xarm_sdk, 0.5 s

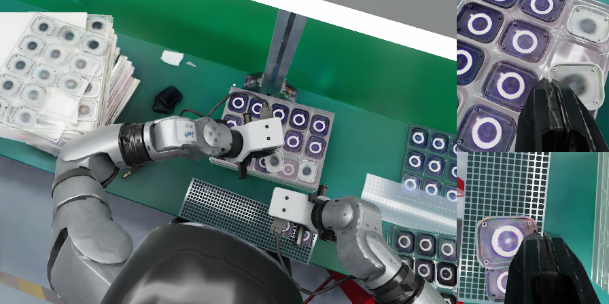R 178 -68 47, -10 42 -90, 98 18 -2, 1. L 271 10 71, 35 -62 -70, -85 -52 3, 1. Camera 102 20 720, 20 9 -98, 43 -90 0
right.set_servo_cartesian([178.2, -68.4, 47.2, -178.7, -25.2, 99.9])
right.set_gripper_position(16)
left.set_servo_cartesian([270.6, 9.9, 70.5, 177.4, -45.5, -56.6])
left.set_gripper_position(13)

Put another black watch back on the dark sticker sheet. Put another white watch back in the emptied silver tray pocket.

right.set_servo_cartesian([176.7, -70.2, 46.5, -179.7, -24.8, 100.8])
right.set_gripper_position(0)
left.set_servo_cartesian([277.1, -3.6, 77.7, 179.6, -42.5, -66.8])
left.set_gripper_position(0)
